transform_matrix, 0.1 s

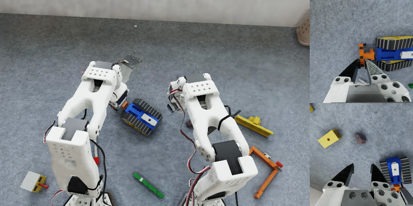R 220 -59 51, 18 4 -98, -58 81 -8, 26. L 221 80 30, 0 0 -100, -53 -85 1, 7. Camera -2 0 553, 41 -1 -91, 3 -100 3
right matrix: -0.792 -0.584 0.179 0.220 -0.587 0.808 0.037 -0.059 -0.166 -0.076 -0.983 0.051; gripper: 0.026
left matrix: 0.849 -0.528 -0.003 0.221 -0.528 -0.849 -0.004 0.080 0.000 0.005 -1.000 0.030; gripper: 0.007

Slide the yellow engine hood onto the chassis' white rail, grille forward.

right matrix: -0.923 -0.344 0.174 0.218 -0.344 0.938 0.030 -0.066 -0.174 -0.032 -0.984 0.047; gripper: 0.028
left matrix: 0.849 -0.529 -0.003 0.221 -0.529 -0.849 -0.004 0.080 0.000 0.005 -1.000 0.030; gripper: 0.000
